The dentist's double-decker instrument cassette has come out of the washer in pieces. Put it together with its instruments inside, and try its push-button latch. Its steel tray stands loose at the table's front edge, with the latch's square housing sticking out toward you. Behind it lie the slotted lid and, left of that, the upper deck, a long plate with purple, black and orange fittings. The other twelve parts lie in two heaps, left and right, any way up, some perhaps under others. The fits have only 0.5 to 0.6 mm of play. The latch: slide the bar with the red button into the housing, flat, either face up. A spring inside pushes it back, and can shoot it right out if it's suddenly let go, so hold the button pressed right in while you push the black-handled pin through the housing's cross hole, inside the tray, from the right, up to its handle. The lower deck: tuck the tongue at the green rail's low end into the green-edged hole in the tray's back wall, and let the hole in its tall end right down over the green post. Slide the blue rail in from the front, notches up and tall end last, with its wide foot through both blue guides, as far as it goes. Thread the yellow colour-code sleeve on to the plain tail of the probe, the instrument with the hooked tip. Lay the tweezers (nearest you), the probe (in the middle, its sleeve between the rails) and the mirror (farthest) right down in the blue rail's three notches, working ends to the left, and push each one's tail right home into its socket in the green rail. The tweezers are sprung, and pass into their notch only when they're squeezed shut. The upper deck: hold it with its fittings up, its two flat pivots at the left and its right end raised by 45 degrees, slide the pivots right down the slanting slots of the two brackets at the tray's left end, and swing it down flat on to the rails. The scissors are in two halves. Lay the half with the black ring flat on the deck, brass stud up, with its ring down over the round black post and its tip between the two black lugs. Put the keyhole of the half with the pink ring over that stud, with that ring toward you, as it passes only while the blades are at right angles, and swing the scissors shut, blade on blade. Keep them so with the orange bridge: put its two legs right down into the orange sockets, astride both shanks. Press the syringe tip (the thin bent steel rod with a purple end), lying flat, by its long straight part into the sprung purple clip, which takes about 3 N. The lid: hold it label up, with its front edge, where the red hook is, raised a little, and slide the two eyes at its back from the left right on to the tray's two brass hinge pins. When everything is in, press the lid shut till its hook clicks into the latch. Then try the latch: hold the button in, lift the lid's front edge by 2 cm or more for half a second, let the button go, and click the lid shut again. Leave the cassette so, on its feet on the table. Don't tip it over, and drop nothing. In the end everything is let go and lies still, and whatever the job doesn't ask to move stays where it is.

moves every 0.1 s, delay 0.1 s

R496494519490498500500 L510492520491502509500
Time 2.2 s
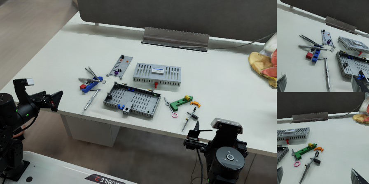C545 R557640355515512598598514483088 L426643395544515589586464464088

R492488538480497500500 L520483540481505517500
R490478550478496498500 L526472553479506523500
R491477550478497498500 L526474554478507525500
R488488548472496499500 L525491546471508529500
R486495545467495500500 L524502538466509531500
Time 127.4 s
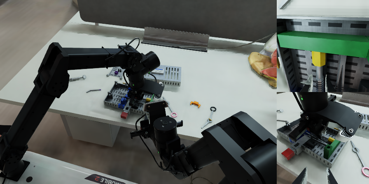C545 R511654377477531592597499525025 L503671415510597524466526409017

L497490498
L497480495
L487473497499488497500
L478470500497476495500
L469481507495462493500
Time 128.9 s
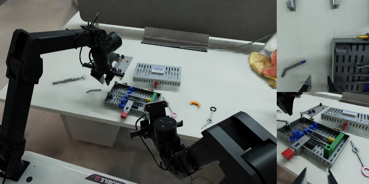C545 R511654377477531592597499525025 L466662427500599514596504472020

L463498511496449494500
L463498511497449494506
L464498512497449495506
L464498512497449495500
L464499512497449496500
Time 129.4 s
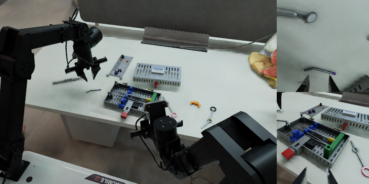C545 R511654377477531592597499525025 L448662434499600509587496549026

L464500512496449496500
L464501512496449496500
L464502511496449497500
L464501511496449497500
L464501511496449498500
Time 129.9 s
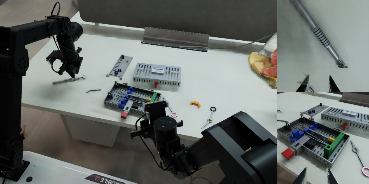C545 R511654377477531592597499525025 L430662440500600504524496597026

L465501511496449498500
L478501505497468499500
L492500500498486499500
L502500497498497500500
L502500498
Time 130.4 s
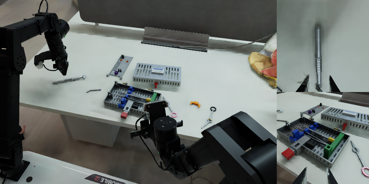C545 R511654377477531592597499525025 L419662445500600501472499596026

L501501497
L500501497
L500501498
hold
hold
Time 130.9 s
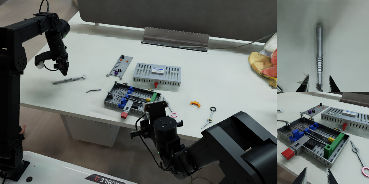C545 R511654377477531592597499525025 L420662444500600500472500596026

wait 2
L500510500
L500517501
L501518503501500499500
L501515504
L501511504
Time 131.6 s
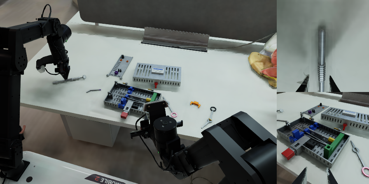C545 R511654377477531592597499525025 L420668443500600499472501596026

L501510503
L501509503
L500508502
L500506502
L500505502
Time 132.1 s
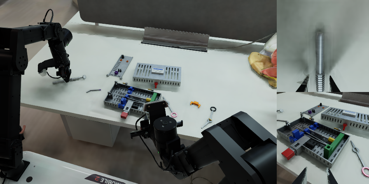C545 R511654377477531592597499525025 L420672444500600499472501596026

L500506502
L500505502
L500503502
L500501502
L500501502
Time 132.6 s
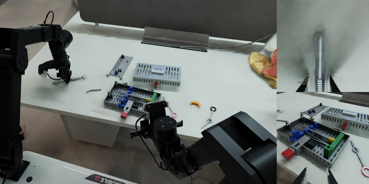C545 R511654377477531592597499525025 L420674444500600499472501596026

L500501502501500499474
L500501502501500499474
L501501500500500499487
L501501499500500500489
L501501499500500500489
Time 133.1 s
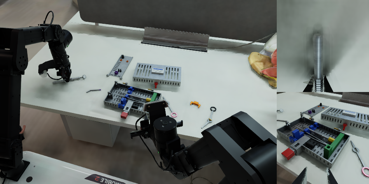C545 R511654377477531592597499525025 L420673445500600501472500596011

L500501499500500500489
L501501499
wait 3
L500492500
L501483500
L511471497500503500490
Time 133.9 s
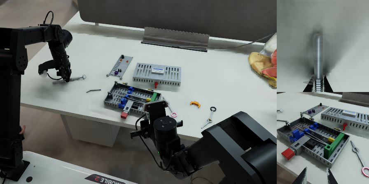C545 R511654377477531592597499525025 L420673444501600500472500596011

L521463495502506500490
L530471493503524501490
L532481493505540502490
L530489493505549503490
L528490494506551504490
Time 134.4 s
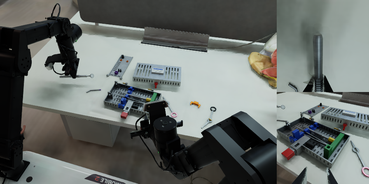C545 R511654377477531592597499525025 L432665440501600500505500600011

L528489496506552504490
L528489497507552504490
L528489497507552504490
L529488498507552505490
L529489497507553505490
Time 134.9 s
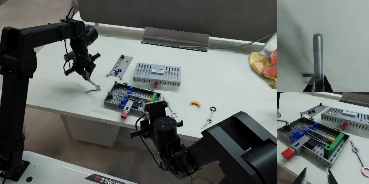C545 R511654377477531592597499525025 L447664436499600505576497565011

L530489497507553505490
L529490497507552506490
L530490498508552506490
L531491499508552506490
L531491499507552506490
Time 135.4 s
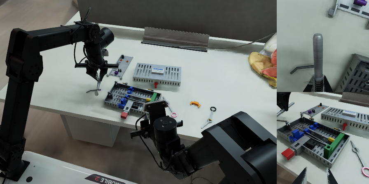C545 R511654377477531592597499525025 L462662432500599512599501488011

L531491498508551507490
L531491497508551507490
L531491498508552508490
L531491499508552507490
L531492498509552508490
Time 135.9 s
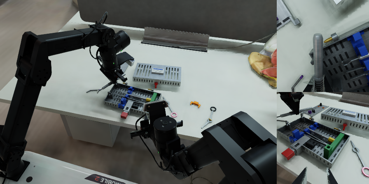C545 R511654377477531592597499525025 L477661428503599517559512420011

L532492497509551508490
L535492497510551508490
L536492497510551508490
L539501496508539506490
L541509495506527503490
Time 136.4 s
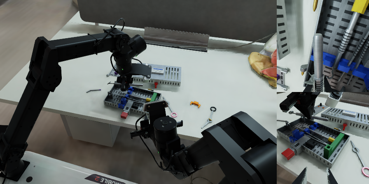C545 R511654377477531592597499525025 L492661423507597522484523404011

L526514497504513501490
L511513502504505500490
L504503507504500498490
L502497508503499498490
L502497507502499498490
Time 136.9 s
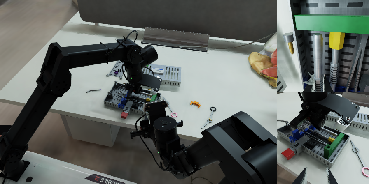C545 R511654377477531592597499525025 L500668420508597523466524409012

L502497507502499498490
L502497507
L501497505
L501496503
L502495502
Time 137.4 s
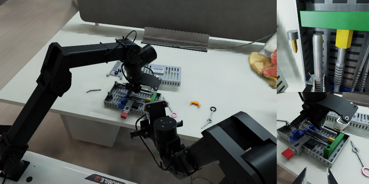C545 R511654377477531592597499525025 L500668422508597524467525409012

L502495501
L501497501
L501498500
L501498500
L500498500
L500498500
L500498501
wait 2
L500498500500501499490
L501498500499501498490
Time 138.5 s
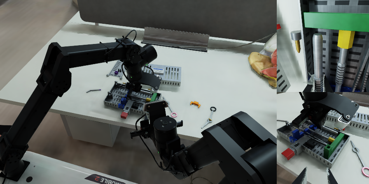C545 R511654377477531592597499525025 L500668422509596525467526409012

hold
hold
hold
hold
hold
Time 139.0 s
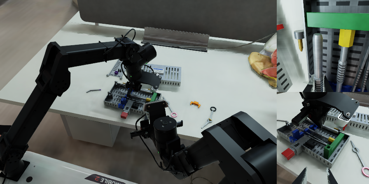C545 R511654377477531592597499525025 L501667422510596525467527409012

L500504500
L501507499
L501508499
L501508499
L501507499
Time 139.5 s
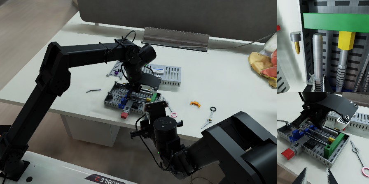C545 R511654377477531592597499525025 L501669422510596524467526409012

L502506499
L504504498
L505503498
L506502498
L506502498
